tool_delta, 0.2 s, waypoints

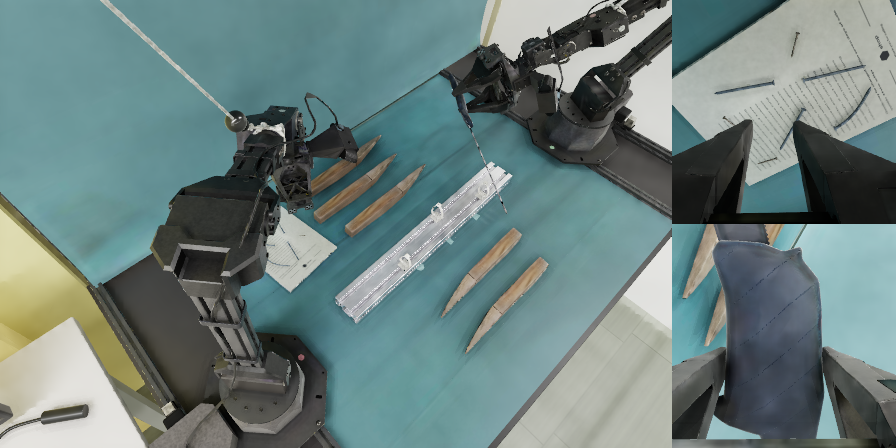R 260 603 718, -85 49 -20, -48 -87 -8, 47. L -85 676 515, -1 100 -1, 30 -1 -95, 20. Camera 792, 0 83 56, 100 0 0

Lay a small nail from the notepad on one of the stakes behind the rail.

R469503504521494496456 L502511522499500519500
